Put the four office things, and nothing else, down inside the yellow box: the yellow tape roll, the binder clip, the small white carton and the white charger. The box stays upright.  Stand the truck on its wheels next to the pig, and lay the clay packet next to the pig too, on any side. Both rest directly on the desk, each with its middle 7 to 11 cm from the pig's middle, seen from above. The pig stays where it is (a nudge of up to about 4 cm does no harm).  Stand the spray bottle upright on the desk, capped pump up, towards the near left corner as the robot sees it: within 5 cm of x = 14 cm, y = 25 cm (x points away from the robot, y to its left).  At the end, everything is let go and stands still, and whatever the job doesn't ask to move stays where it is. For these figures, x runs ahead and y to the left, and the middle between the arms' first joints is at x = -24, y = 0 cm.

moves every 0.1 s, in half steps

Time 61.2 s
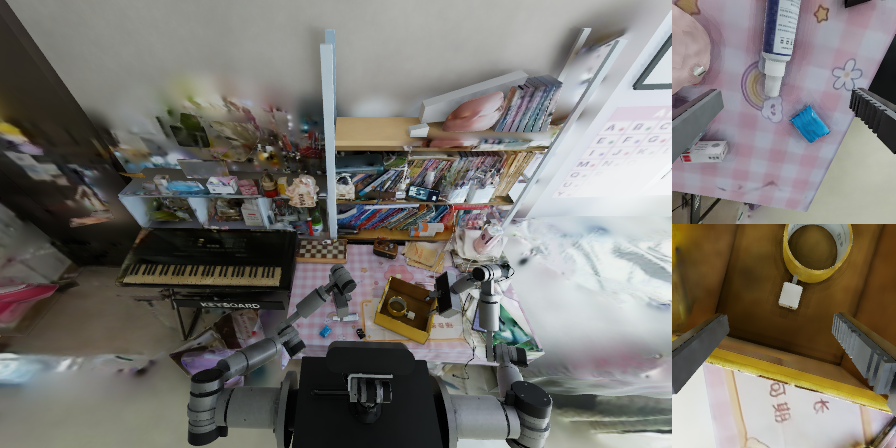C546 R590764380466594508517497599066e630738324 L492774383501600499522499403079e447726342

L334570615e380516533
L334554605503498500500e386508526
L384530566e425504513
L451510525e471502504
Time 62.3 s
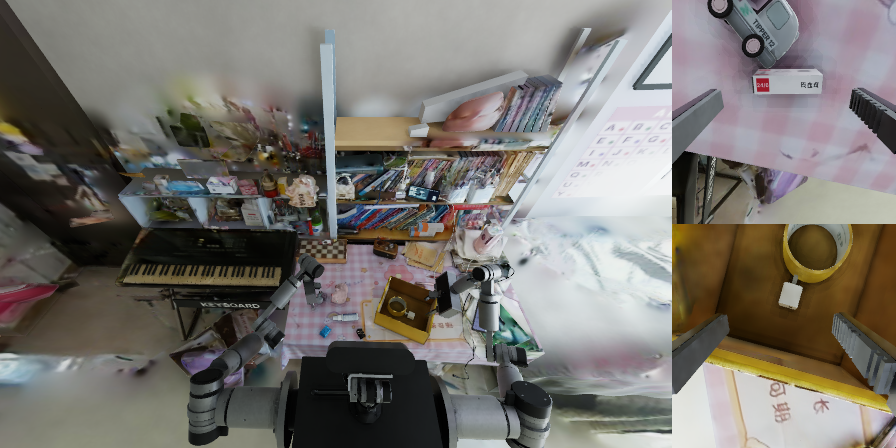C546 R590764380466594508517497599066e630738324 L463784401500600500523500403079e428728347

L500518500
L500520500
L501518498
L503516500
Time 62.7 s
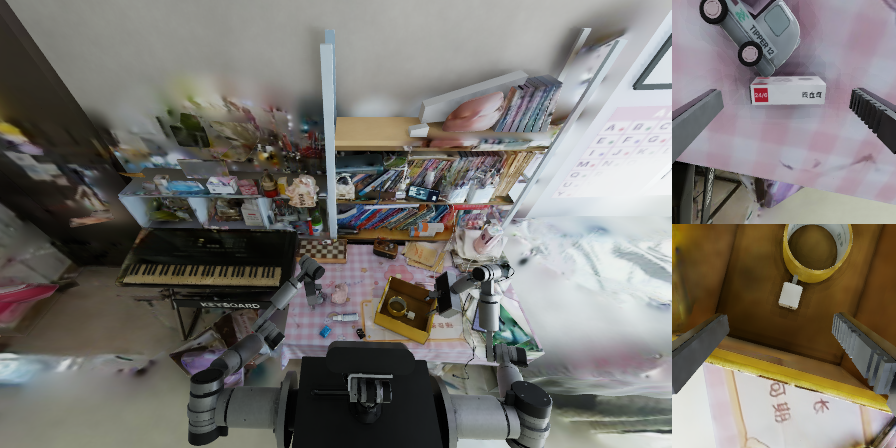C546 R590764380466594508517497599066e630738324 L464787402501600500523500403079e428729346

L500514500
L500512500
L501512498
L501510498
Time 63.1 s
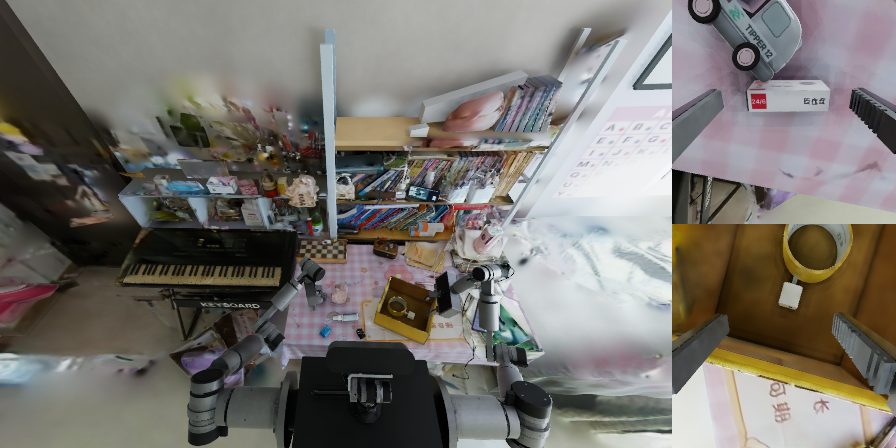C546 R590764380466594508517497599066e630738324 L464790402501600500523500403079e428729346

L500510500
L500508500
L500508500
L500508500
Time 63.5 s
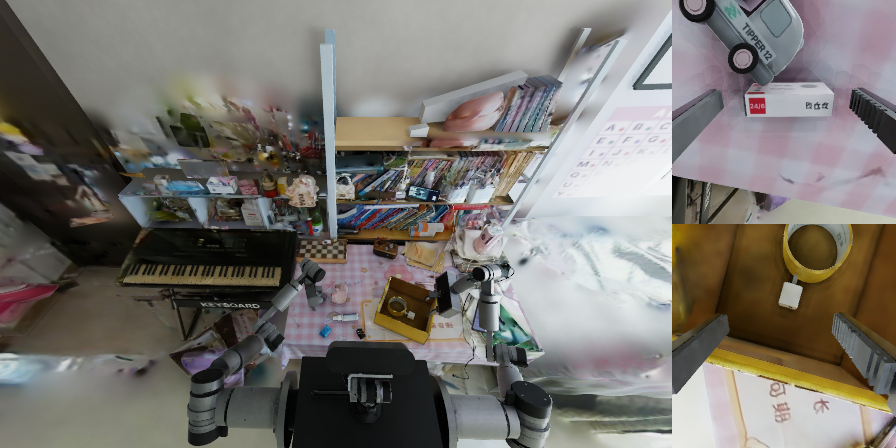C546 R590764380466594508517497599066e630738324 L465791402501600500523500403079e428730345

L500506500
L500506500
L500506500
L500504500
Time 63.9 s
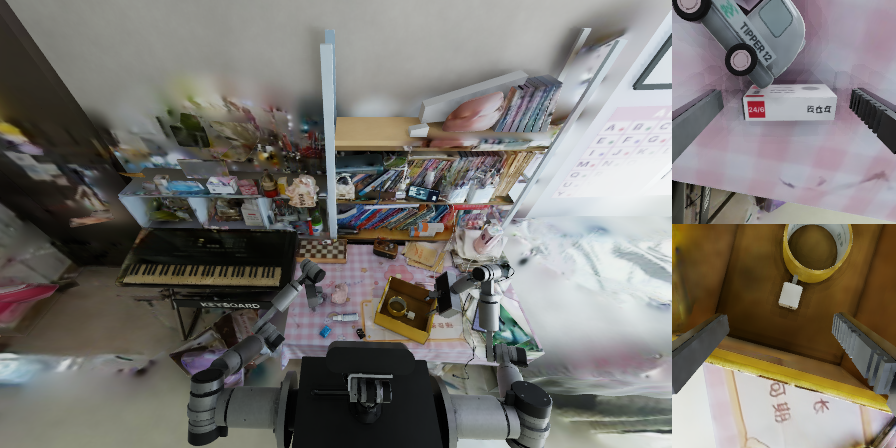C546 R590764380466594508517497599066e630738324 L465793402501600500523500403079e428730345

L500504500
L501506498
L501506498
L500504500
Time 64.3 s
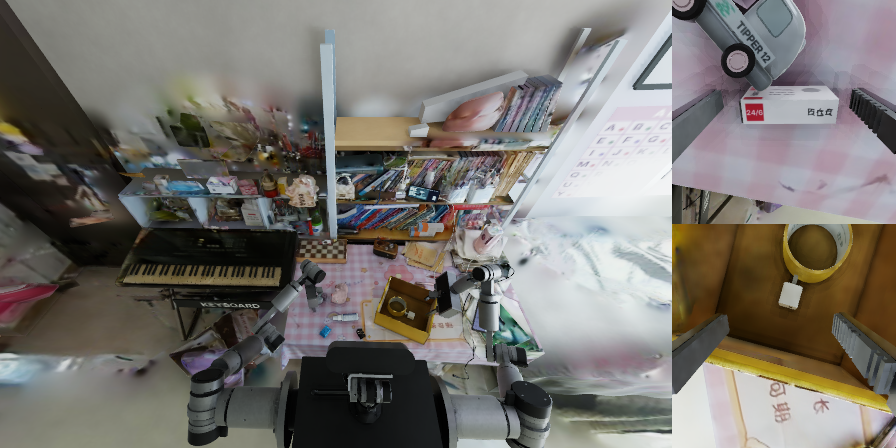C546 R590764380466594508517497599066e630738324 L465794402501600500523500403079e428730345

L500504500
L500506500
L500506500
L500504500
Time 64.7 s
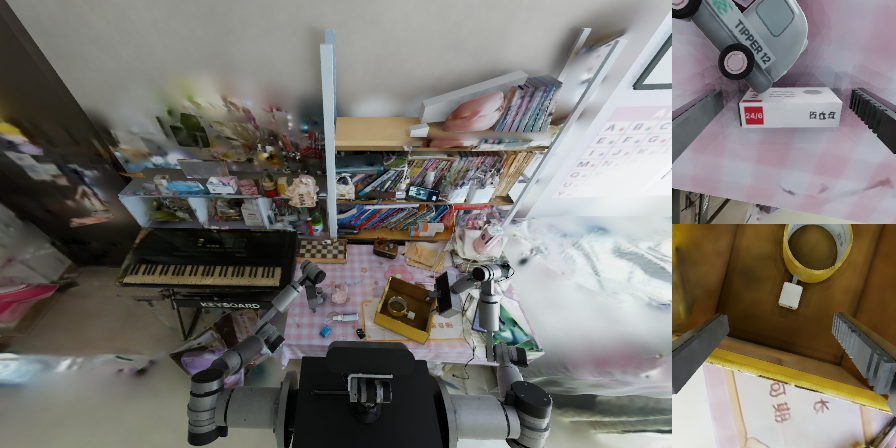C546 R590764380466594508517497599066e630738324 L465795402501600500523500403079e428731345

hold
hold
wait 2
L500500500500500500460
L500500500500500500460
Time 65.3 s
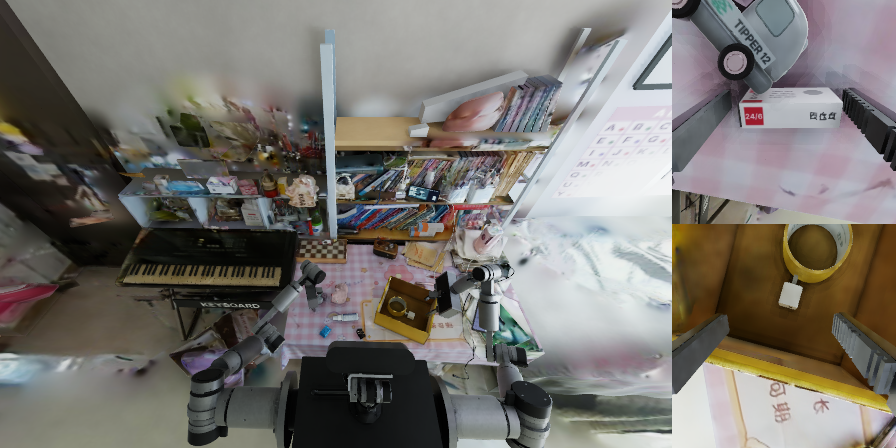C546 R590764380466594508517497599066e630738324 L465795402501600500523500403062e428731345

L500500500500500500467
L500500500500500500480
L500500500500498500483
L500500500500500500483
L500500500500500500483
L500484500
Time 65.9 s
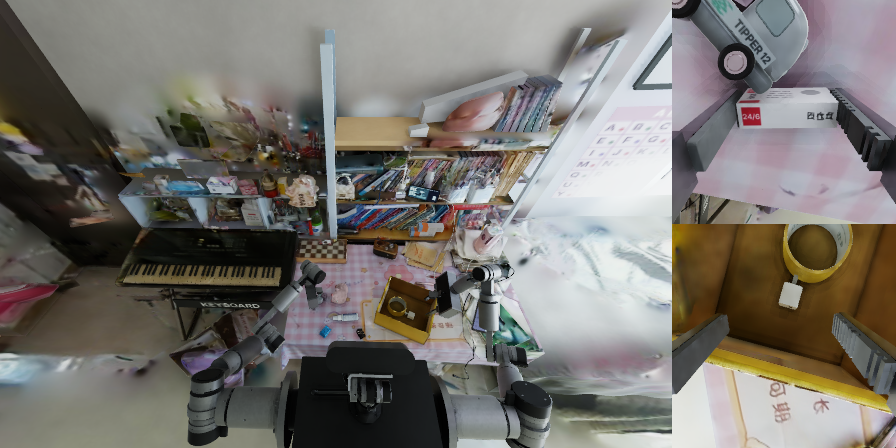C546 R590764380466594508517497599066e630738324 L464794402501600500523500403053e428730345

L500470500
L503446500500498500490
L502426501500494500490
L512418492500494500490
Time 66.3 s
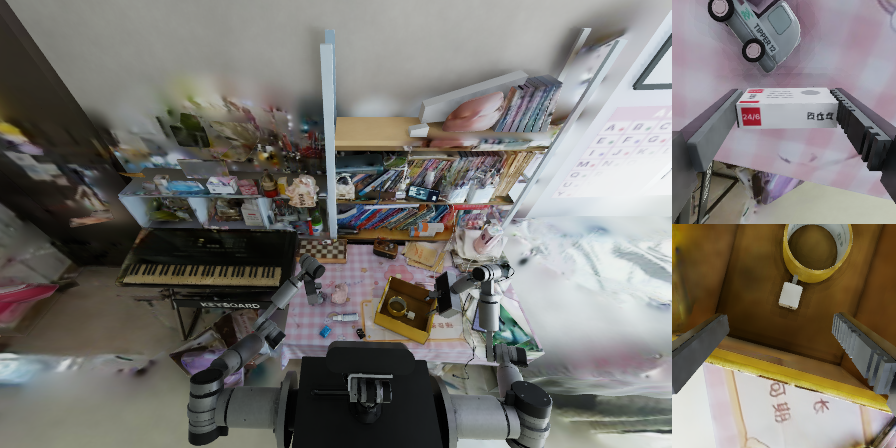C546 R590764380466594508517497599066e630738324 L464782401500600500526500404053e429727347

L521414481500494500490
L530428473501494498490
L538444466501494498490
L522472479
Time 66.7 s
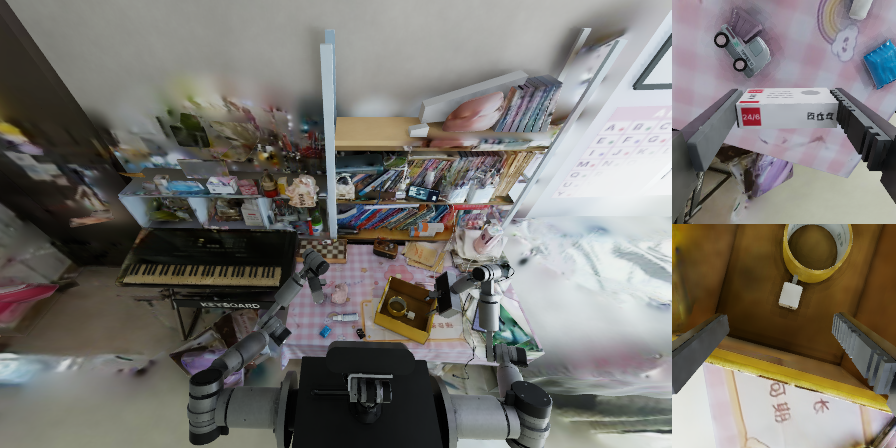C546 R590764380466594508517497599066e630738324 L471768396501600501530500405053e434724348

L504494495
hold
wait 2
L518514484500500503490e512508492
L561546444499502504490e538532469
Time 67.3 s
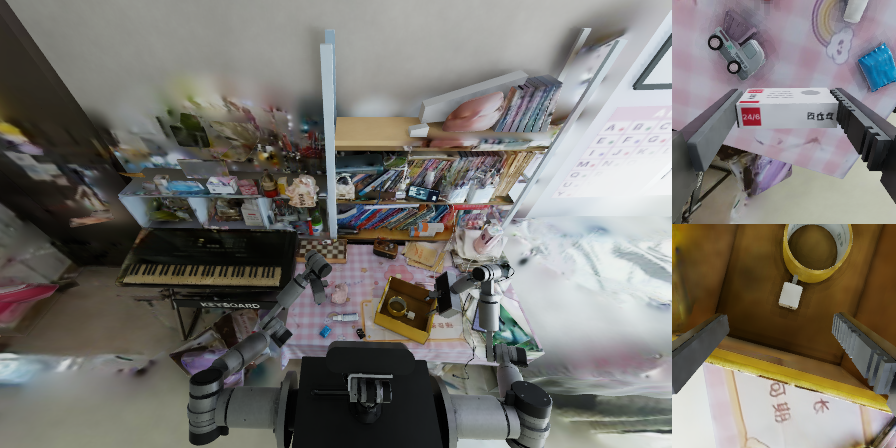C546 R590764380466594508517497599066e630738324 L474770392499600501531501405053e437726345

L608574400497502503490e564554441
L632572373e576556423
L624550377500502497490e569546425
L584526416501500496490e543528447
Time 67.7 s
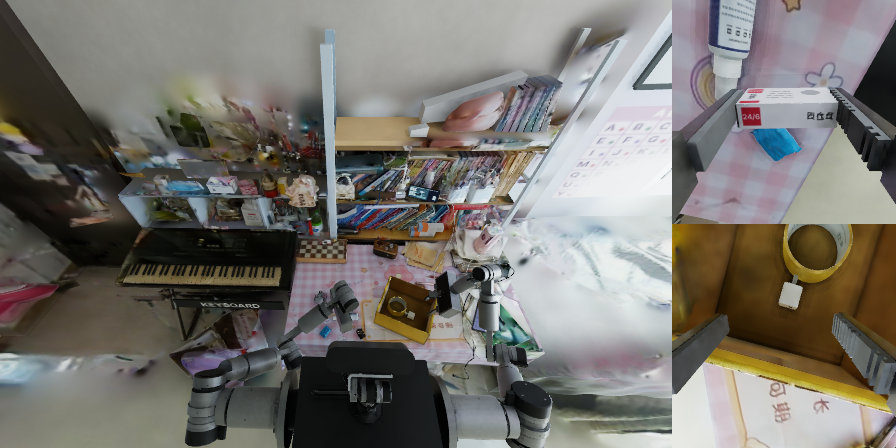C546 R590764380466594508517497599066e630738324 L500783368500600500530500405053e450736332

L533510465e516512477
L505502494
hold
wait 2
L500508500
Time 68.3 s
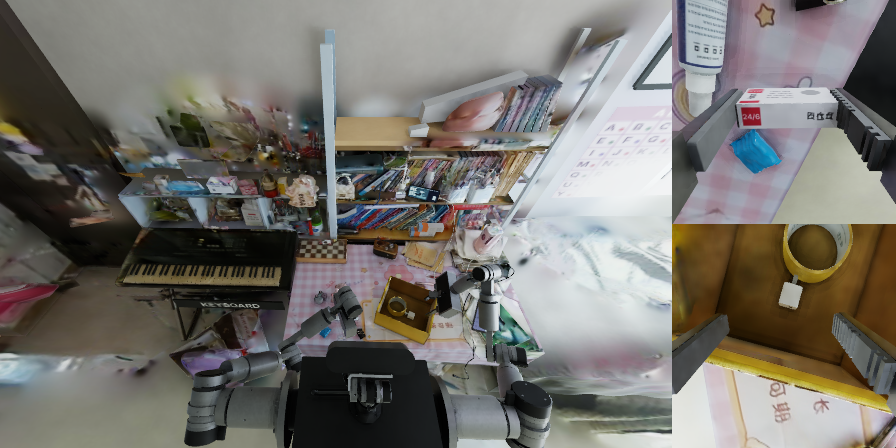C546 R590764380466594508517497599066e630738324 L502784366501600500530500405053e452737330

L500516500
L500518500
L500518500
L500516500
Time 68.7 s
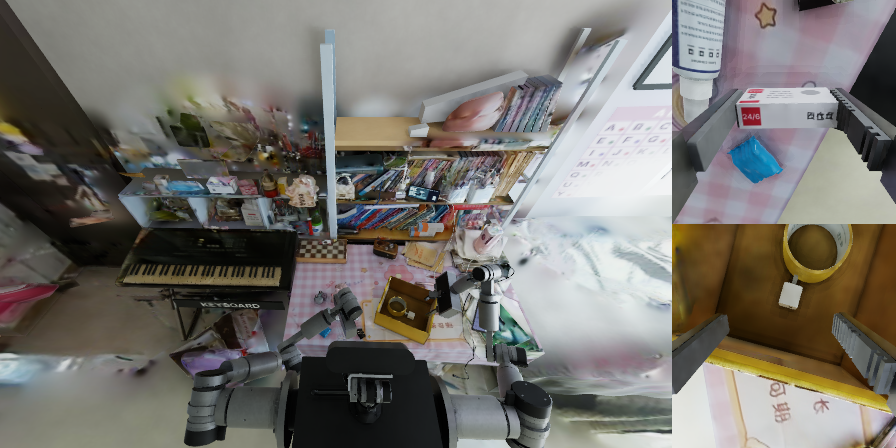C546 R590764380466594508517497599066e630738324 L502786366501600501530500405053e451738329

L498512499
L498512499
L500512500
L500510500
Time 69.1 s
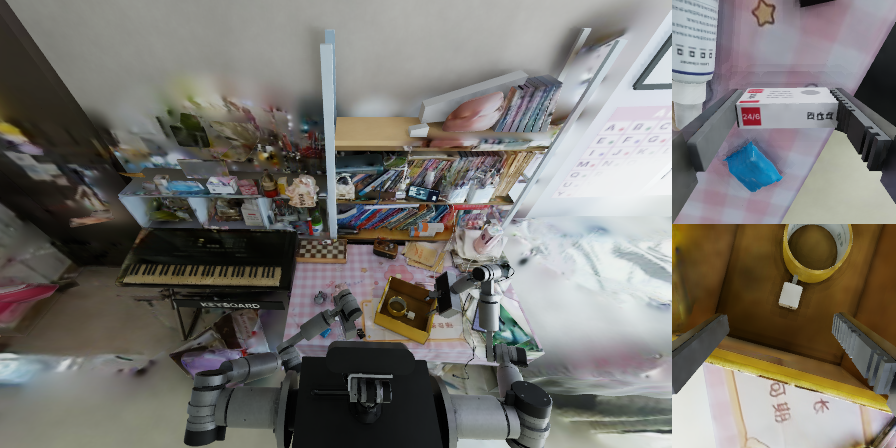C546 R590764380466594508517497599066e630738324 L502789366501600501530500405053e451739329

L500508500
L500508500
L500508500
L500506500
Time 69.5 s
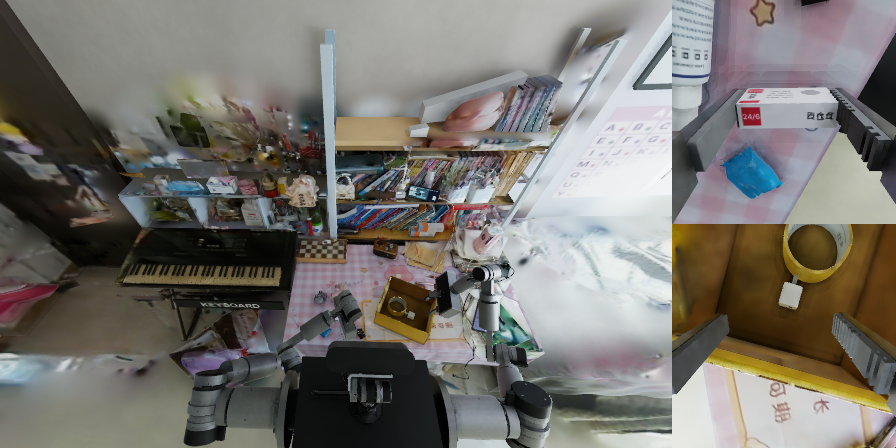C546 R590764380466594508517497599066e630738324 L502791366501600501531500405053e450739328

L500506500
L500506500
L498504499e506506489
L498504499e506506489
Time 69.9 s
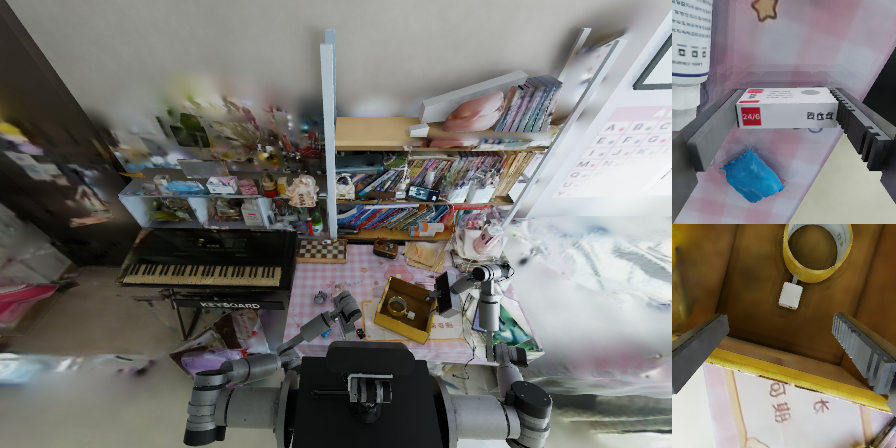C546 R590764380466594508517497599066e630738324 L502792366500600501530501405053e450740327

L501506498
L500504500
L500504500
L500506500
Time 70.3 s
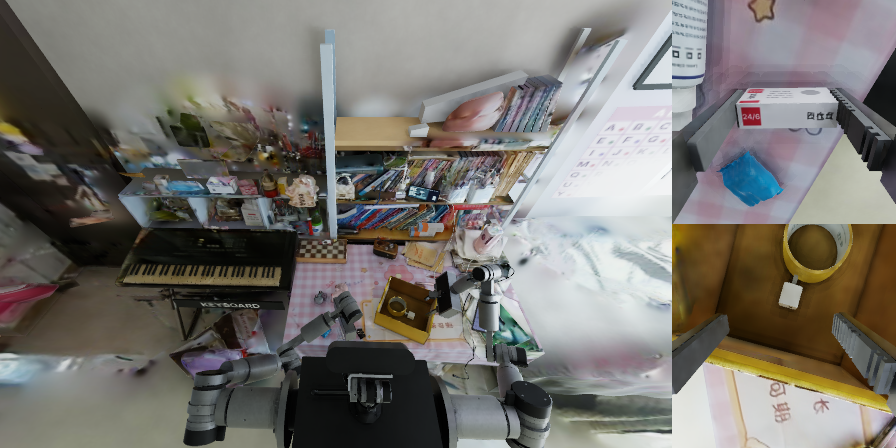C546 R590764380466594508517497599066e630738324 L502793366500600501531500405053e451740327

L500506500
L500504500
L500504500
hold
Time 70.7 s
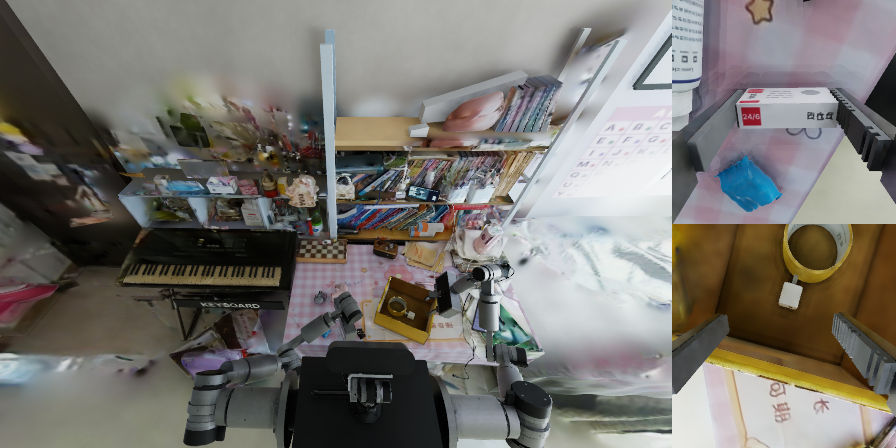C546 R590764380466594508517497599066e630738324 L502794366501600501531500405053e451740327

hold
hold
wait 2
L500500500500500500517
L500500500500500500517
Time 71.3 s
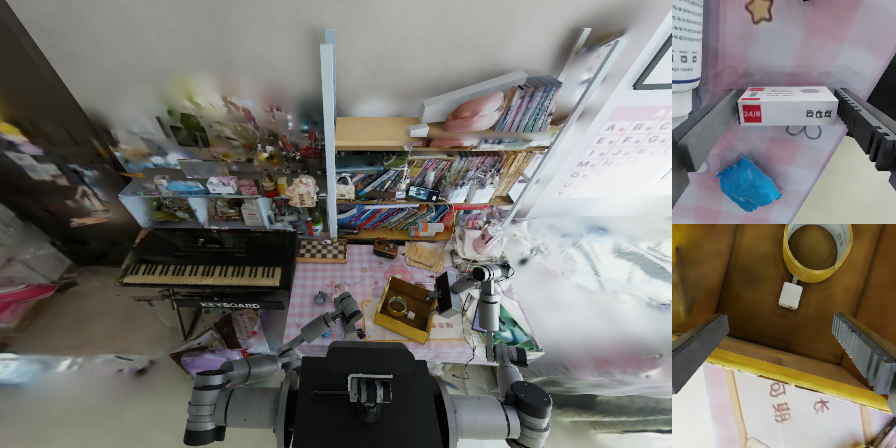C546 R590764380466594508517497599066e630738324 L502794366501600501531500405058e451740327

L500500500500502500511
hold
L500482500
L500466500
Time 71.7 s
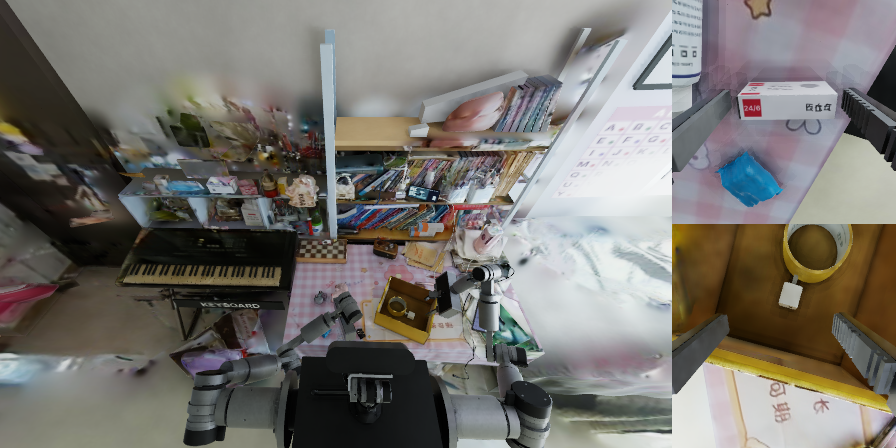C546 R590764380466594508517497599066e630738324 L502792366500600501530500405069e450741326

L487444500505486491500
L477422502511472483500
L459430500512472482500
L446440500511472483500
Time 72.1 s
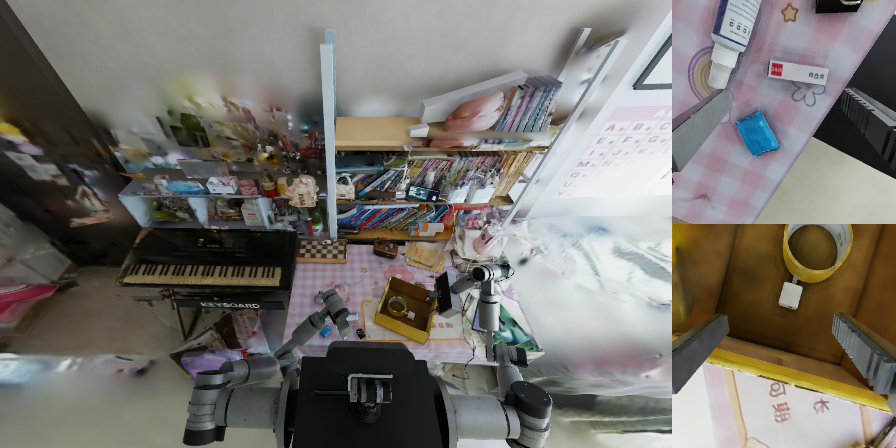C546 R590764380466594508517497599066e630738324 L496776366512599510547503412069e448743325

L467470499506484492500
L493496499
hold
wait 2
L493510502502494494500e489512488
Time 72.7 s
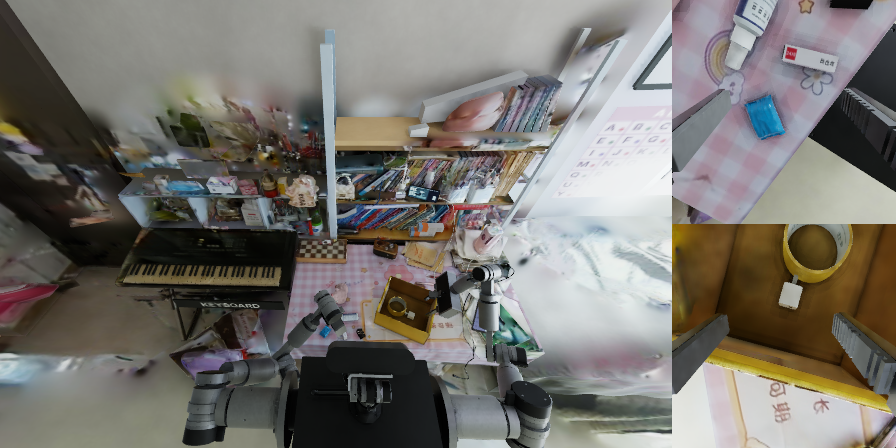C546 R590764380466594508517497599066e630738324 L493774366514598512552504415069e445746322

L478534505507478485500e461542456
L456554503515462479500e435566421
L439554496517456475500e419570397
L434542490515462479500e423554398
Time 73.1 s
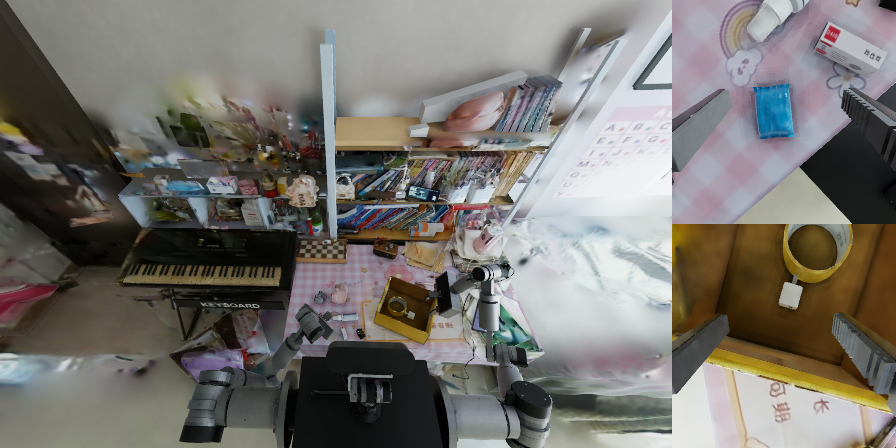C546 R590764380466594508517497599066e630738324 L483784367524593528574501432069e433757308

L452524489510476488500e449530430
L481510492504490495500e480510471
L498502496
hold
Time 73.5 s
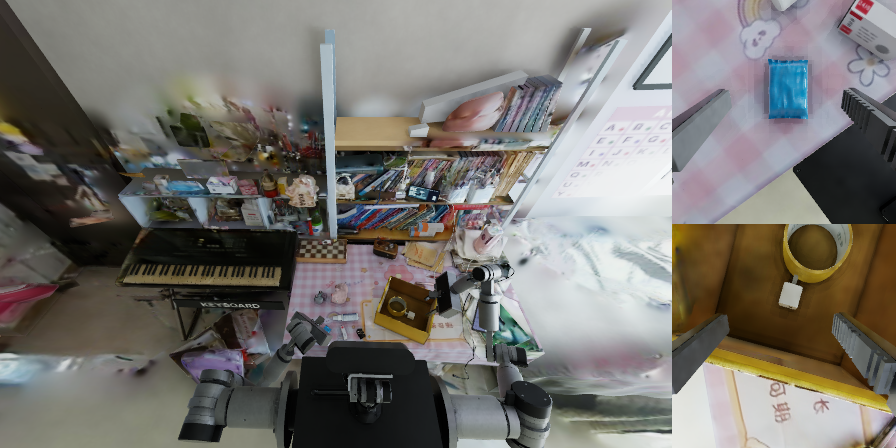C546 R590764380466594508517497599066e630738324 L479786365525591532579500438069e427761299

hold
hold
L503508503500502500490
L503514505500502500490
L505514504500500500495
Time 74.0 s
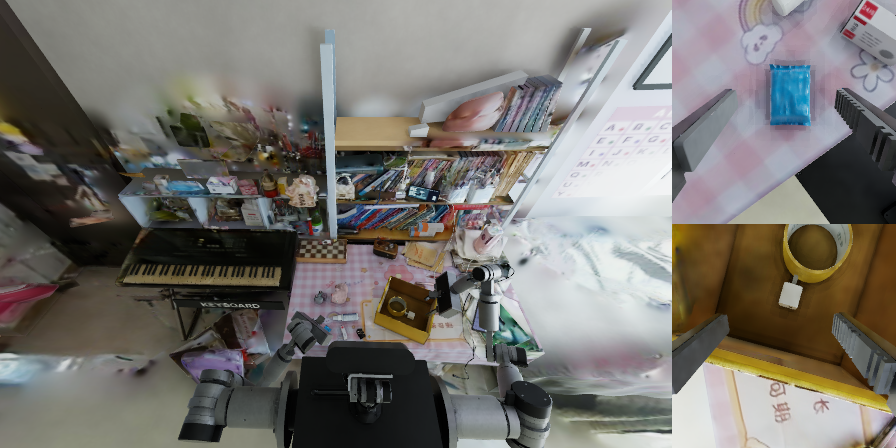C546 R590764380466594508517497599066e630738324 L479787367526591533579500438061e427761299

L503512503
L503512503
L503510503
L503510503
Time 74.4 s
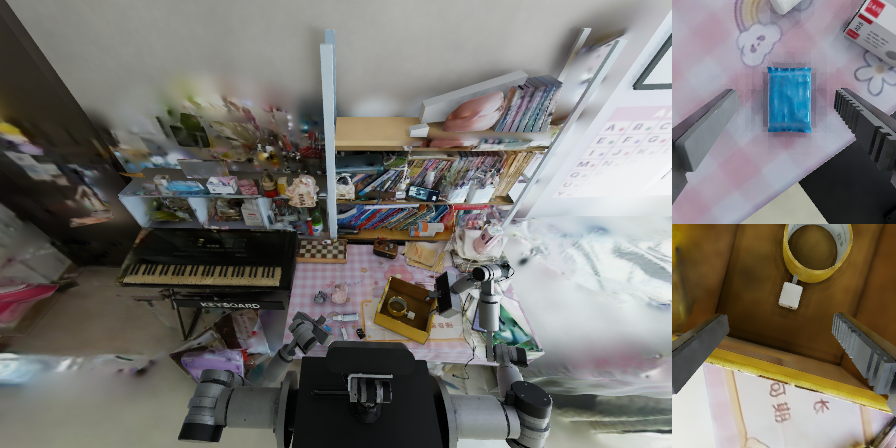C546 R590764380466594508517497599066e630738324 L480790368526591533579501438060e426761299

L502508504
L502508501
L502506501
L502506501
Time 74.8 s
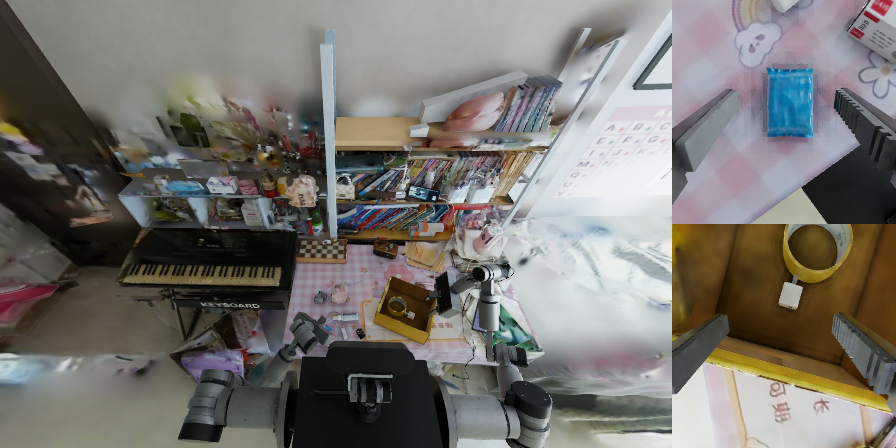C546 R590764380466594508517497599066e630738324 L480791368525591533579501438060e426761298

L503506503
L502506501
L502504501
L502504501
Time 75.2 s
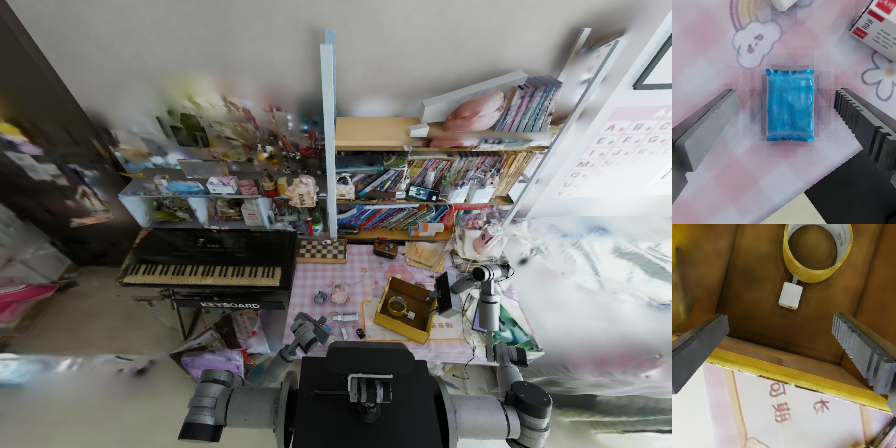C546 R590764380466594508517497599066e630738324 L481792368525591533579501438060e426761298

L502504501
L502504501
L502504501
L500504500
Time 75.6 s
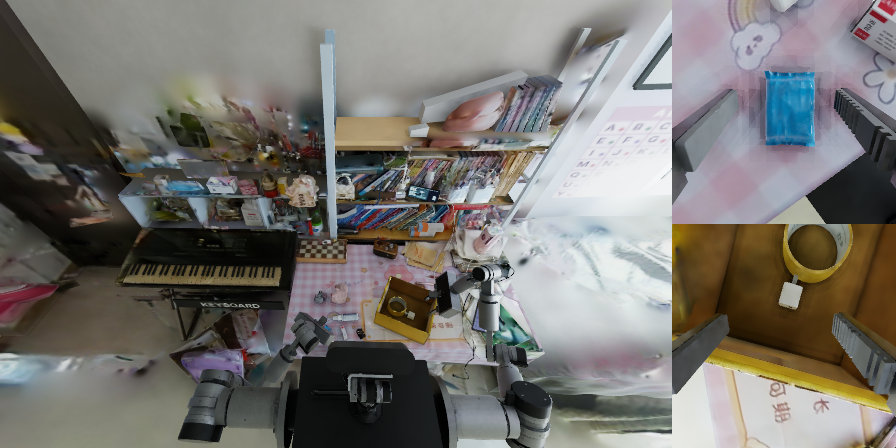C546 R590764380466594508517497599066e630738324 L481793369525591533579501438060e426761298

L500506500
L502506501
L502504501
L502504501
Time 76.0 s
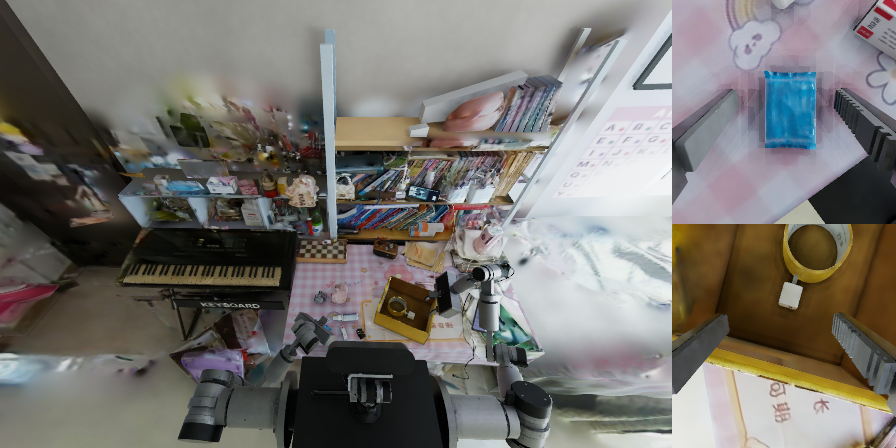C546 R590764380466594508517497599066e630738324 L481794369525591533579501438060e426761298

hold
hold
hold
hold
L500500500500502500460
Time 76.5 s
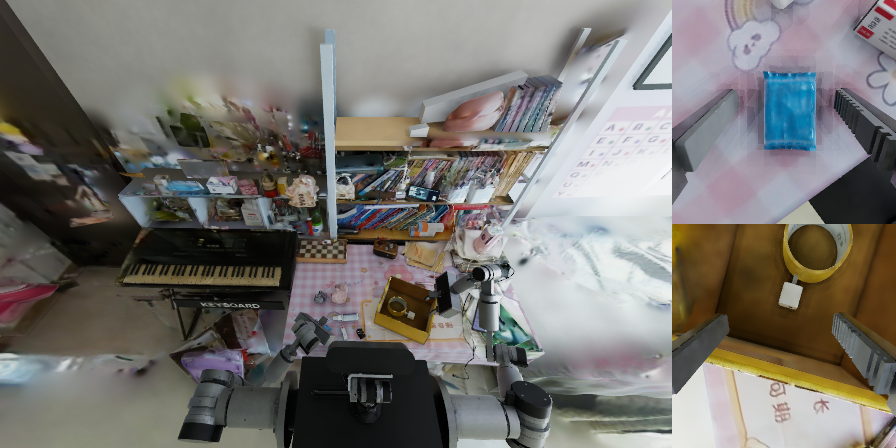C546 R590764380466594508517497599066e630738324 L481794369526591533578501438054e426761298

L500500500500502500460
L500500500500500500467
L500500500500500500480
L500500500500500500491
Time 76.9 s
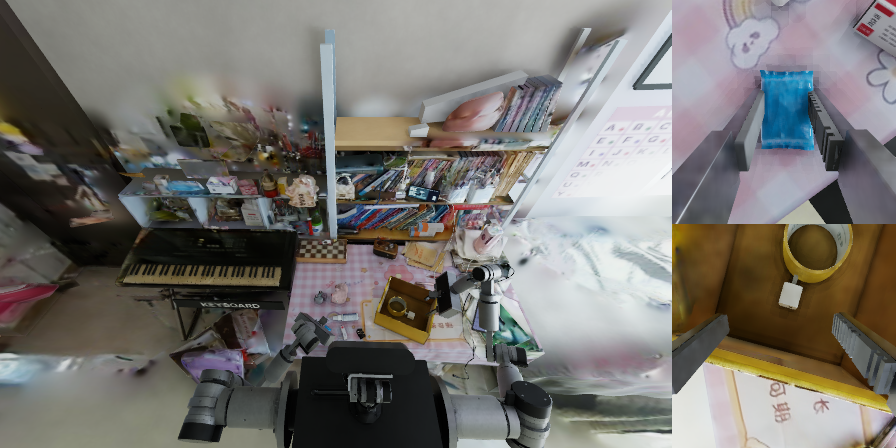C546 R590764380466594508517497599066e630738324 L481794369526591533578501438025e426761298

L500500500500500500491
L500500500500500500491
L503484505
L510468510
L527448527500504500490
